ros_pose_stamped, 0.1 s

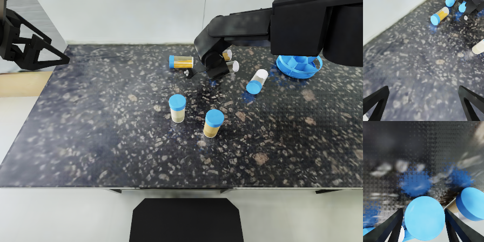R 687 -111 28, 38 -37 -84, 90 34 26, 58. L 560 329 211, 46 -48 -75, -71 -70 1, 99. Base. Camera 219 25 458, 50 0 -87, 0 -100 0
right_pose: {position: {x: 0.6873, y: -0.1106, z: 0.0276}, orientation: {x: 0.575, y: 0.769, z: -0.036, w: 0.277}}
right_gripper: {position: 0.0584}
left_pose: {position: {x: 0.5604, y: 0.3286, z: 0.2113}, orientation: {x: 0.862, y: -0.359, z: 0.328, w: 0.141}}
left_gripper: {position: 0.0992}
base: {forward: 0.0000, left: 0.0000, turn_left: 0.000}

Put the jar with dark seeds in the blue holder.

right_pose: {position: {x: 0.6873, y: -0.1106, z: 0.0276}, orientation: {x: 0.576, y: 0.768, z: -0.037, w: 0.277}}
right_gripper: {position: 0.0560}
left_pose: {position: {x: 0.5603, y: 0.3286, z: 0.2115}, orientation: {x: 0.862, y: -0.359, z: 0.328, w: 0.141}}
